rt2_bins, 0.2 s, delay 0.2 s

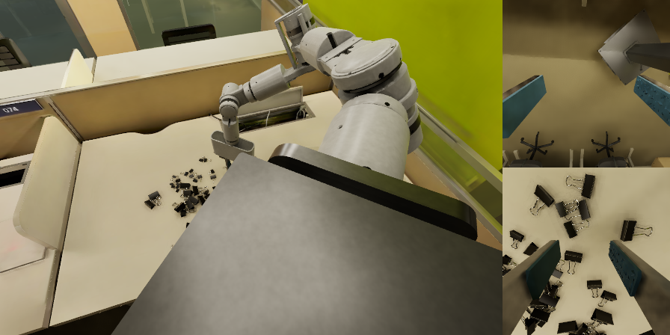R 362 -541 79, 2 -2 -100, -100 -4 -2, 52. L 414 411 400, -4 -5 -100, -66 -74 6, 94. Base. Head -63 52. Camera 28 -58 861, 29 -53 -80, -89 -46 -2

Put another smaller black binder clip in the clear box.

0 133 142 126 130 129 118 115 128 128 128 128 128 128 0 128 128 128 128 128
